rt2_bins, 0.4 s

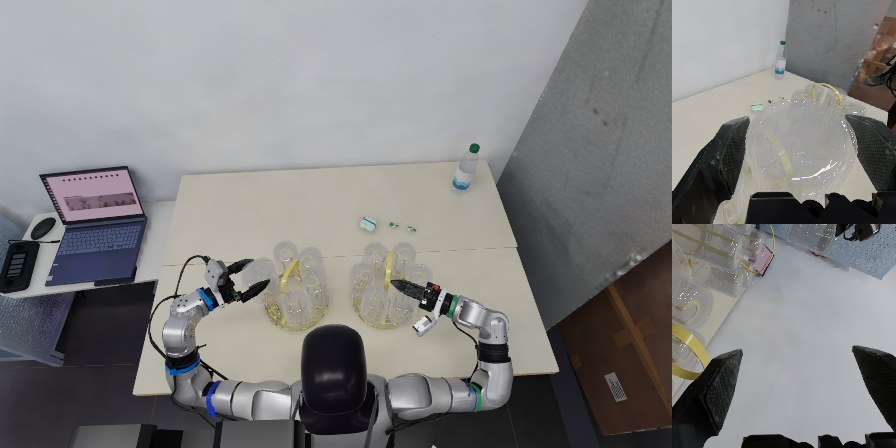R 235 -149 303, 51 86 -9, -30 27 92, 81. L 279 176 328, 55 -82 -14, -81 -56 14, 70. Camera -129 -6 1128, 55 -1 -83, -6 -100 -3

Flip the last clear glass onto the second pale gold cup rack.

0 129 128 128 132 132 127 0 128 132 109 139 121 137 83
